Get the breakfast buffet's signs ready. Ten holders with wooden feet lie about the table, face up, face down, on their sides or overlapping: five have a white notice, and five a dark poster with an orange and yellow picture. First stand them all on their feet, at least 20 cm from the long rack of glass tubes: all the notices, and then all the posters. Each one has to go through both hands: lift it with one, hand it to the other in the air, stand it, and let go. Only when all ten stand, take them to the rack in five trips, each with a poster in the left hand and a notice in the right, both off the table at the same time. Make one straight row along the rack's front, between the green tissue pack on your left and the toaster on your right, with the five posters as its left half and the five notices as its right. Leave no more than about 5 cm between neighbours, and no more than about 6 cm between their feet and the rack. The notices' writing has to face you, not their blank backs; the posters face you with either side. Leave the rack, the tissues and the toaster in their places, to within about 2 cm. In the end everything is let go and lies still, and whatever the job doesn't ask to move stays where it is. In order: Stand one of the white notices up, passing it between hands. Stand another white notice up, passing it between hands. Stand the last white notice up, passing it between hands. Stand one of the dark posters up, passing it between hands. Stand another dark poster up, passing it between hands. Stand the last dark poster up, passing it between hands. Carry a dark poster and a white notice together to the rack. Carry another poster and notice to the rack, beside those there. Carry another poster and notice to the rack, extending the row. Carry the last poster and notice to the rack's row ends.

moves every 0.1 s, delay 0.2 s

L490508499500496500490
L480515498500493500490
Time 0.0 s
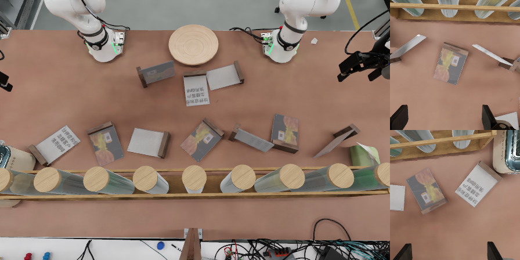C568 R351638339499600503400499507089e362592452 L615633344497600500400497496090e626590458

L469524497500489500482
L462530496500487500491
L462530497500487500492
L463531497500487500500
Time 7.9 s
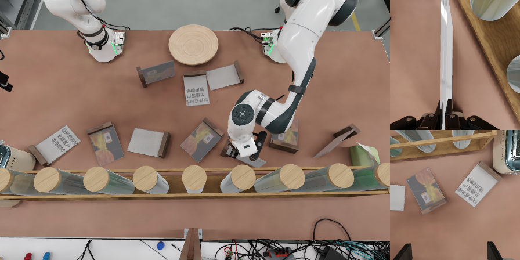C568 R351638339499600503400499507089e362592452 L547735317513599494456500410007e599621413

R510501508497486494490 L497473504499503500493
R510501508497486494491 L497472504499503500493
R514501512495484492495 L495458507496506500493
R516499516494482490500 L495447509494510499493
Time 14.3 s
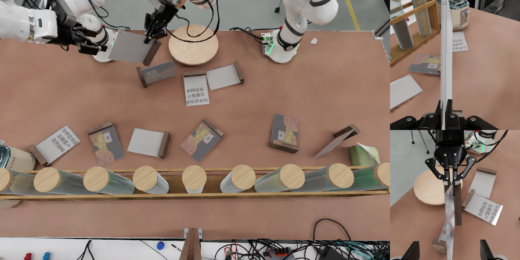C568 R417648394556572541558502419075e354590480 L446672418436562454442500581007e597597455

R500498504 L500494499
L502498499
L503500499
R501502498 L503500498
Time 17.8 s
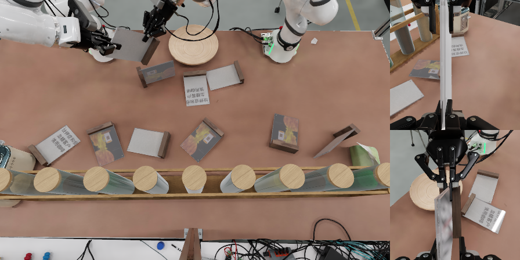C568 R427657400557571542559501419022e354590482 L446669416436560453442501581007e597596456

R498498508498502499493 L498499503
R498498507498501499493 L499499502
R499498505499501499493
R500499503
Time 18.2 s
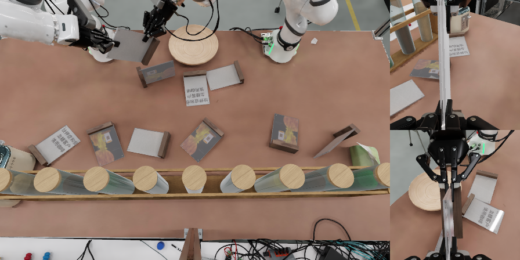C568 R426657401558571541558500418007e352591485 L446669417436560453442501581007e597596456

hold
hold
L500501498
L500501498501499500540
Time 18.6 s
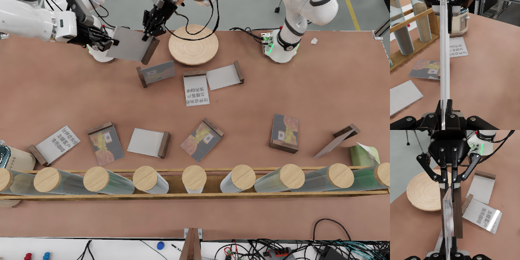C568 R426656402559571539557498418007e351591487 L446669417435560453442501581007e597596456

L500501498501499500540
R488500500501501503493 L506497502501499500540
R474499498500503505493 L511494507500500500529
R459498497499505507493 L517495511501501498522
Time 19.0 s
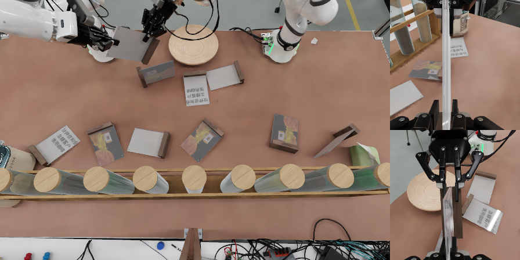C568 R426657402559571539557498418007e351591487 L446668417435560453441500581026e597596456

R445498498498506510493 L523496513501502496510
R439497500497506510493 L527498513500503495506
R438496502496506511493 L531502512500504494506
R438497504496507511493 L533506511501504493506
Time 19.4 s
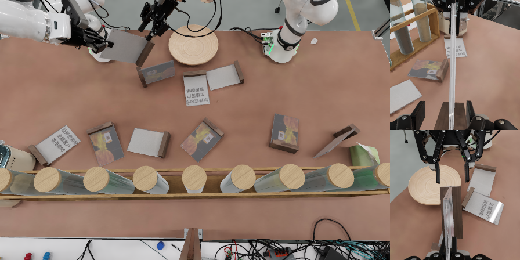C568 R418658401557573537554501416007e351592489 L447665418435561455441498581054e600595458

R439499505496507511493 L534509511502505491506
R451499505497505509493 L529510509501504492500
R451501505498505509493 L529513508501505492506
R449502504498505510493 L530517508502505491505
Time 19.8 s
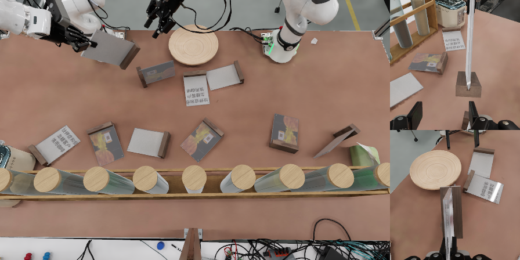C568 R403658400553579531548502412007e349594495 L454664421437565459444498583061e605593462

R443504503498506511493 L533520508503507490505
R452502503498505510493 L529518506501505491500
R450502504498505510493 L530519505501506491500
R448503505497505510493 L532520505502506491500
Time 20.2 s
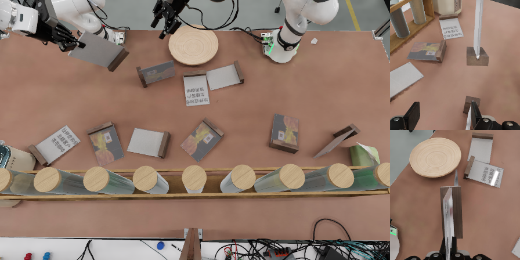C568 R392659400549583527543503410007e349595499 L460666422440571464448499585066e609591466

R443505505497505511493 L535523505503507490500
R452503506498505509493 L531520505502505491500
R451505506497505509493 L532522507502505491500
R449506505497504510493 L532524509502505490500
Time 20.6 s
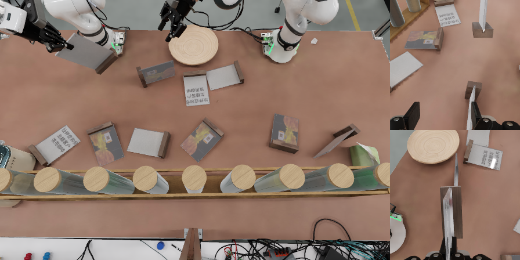C568 R380661400545587523538504408007e349596502 L466670422443576470453499588066e612590469

R443509505497505512493 L535528510503507488500
R452507504497504510493 L531524509502506490500
R451508502496504510493 L531525509503506490500
R449511501495504510493 L531527510503506489500
